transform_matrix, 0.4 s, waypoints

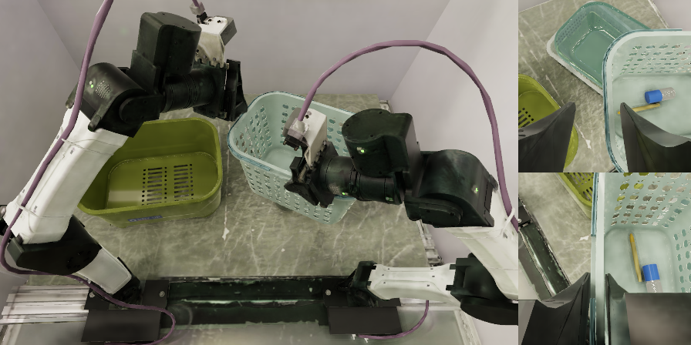R 135 -80 397, 45 71 -54, 87 -48 10, 12. L 294 27 429, 67 -56 -49, -54 -82 20, 45. Camera -124 -3 853, 51 -4 -86, -1 -100 4
right matrix: 0.186 0.871 0.454 0.135 0.513 -0.480 0.712 -0.080 0.838 0.100 -0.536 0.397; gripper: 0.012
left matrix: 0.511 -0.538 0.670 0.294 -0.126 -0.818 -0.561 0.027 0.850 0.203 -0.486 0.429; gripper: 0.045

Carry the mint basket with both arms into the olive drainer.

right matrix: 0.164 0.868 0.468 0.140 0.512 -0.481 0.712 -0.078 0.843 0.123 -0.524 0.402; gripper: 0.000
left matrix: 0.549 -0.497 0.672 0.290 -0.103 -0.838 -0.536 0.016 0.829 0.225 -0.511 0.425; gripper: 0.044
